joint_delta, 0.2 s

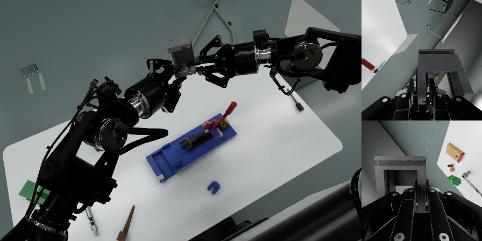R joints 77 -43 20 91 28 -3 -22, 485 -44 347, 53 76 -37, -59 2 -81, 14. L joints -78 37 -21 -86 -29 -2 26, 475 -2 355, 43 -83 -35, 60 -3 80, 28. Camera 136 167 847, 40 -20 -89, -45 -89 0

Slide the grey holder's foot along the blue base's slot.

R500500500500500500500486 L500499501501501499500496
